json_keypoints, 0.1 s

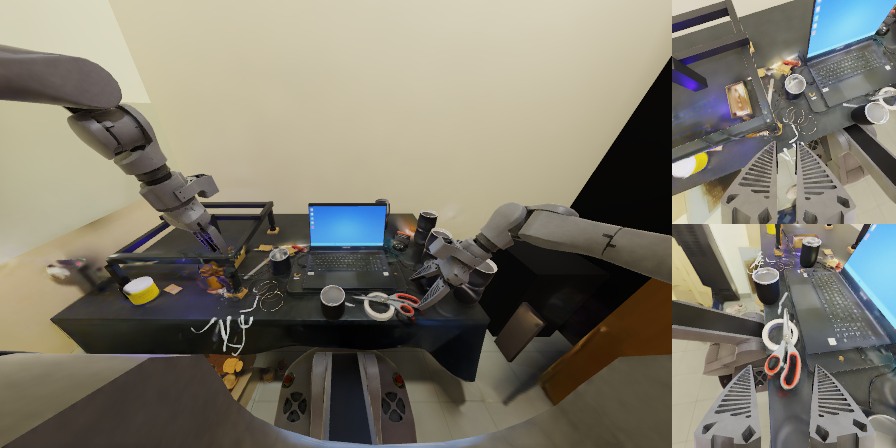R 206 -241 90, 7 52 -85, 99 -13 0, 104. L 218 376 261, 24 -9 -97, -38 -93 0, 33. Base. Camera -236 26 613, 86 0 -51, 0 -100 -1
{"right": {"points": [197.0, -303.5, 192.2, 144.2, -232.3, 90.3, 266.9, -248.9, 90.3]}, "left": {"points": [189.7, 387.4, 377.5, 208.1, 351.7, 261.4, 227.9, 400.6, 261.5]}, "base": [0.0, 0.0, 0.000]}

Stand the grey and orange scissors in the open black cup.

{"right": {"points": [196.6, -303.0, 185.2, 143.8, -231.5, 83.5, 266.6, -248.2, 83.5]}, "left": {"points": [189.6, 387.6, 377.5, 207.9, 351.6, 261.4, 228.0, 401.1, 261.5]}}
